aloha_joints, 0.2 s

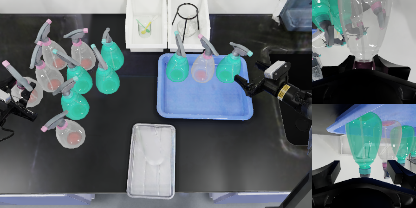R joints -25 125 -67 -80 -61 43, 491 -322 115, 74 60 -30, -62 79 3, 86. L joints 40 81 -40 82 -59 -33, 364 359 253, 92 -34 -21, 39 84 37, 31. Camera 5 5 860, 44 -1 -90, 0 -100 1
[0.705, 1.420, -0.694, 1.435, -1.027, -0.574, 0.36, -0.432, 2.175, -1.177, -1.403, -1.068, 0.743, 1.00]

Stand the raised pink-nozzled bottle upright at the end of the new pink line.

[0.676, 1.606, -0.691, 1.279, -0.977, -0.593, 0.00, -0.432, 2.172, -1.169, -1.401, -1.078, 0.740, 1.00]
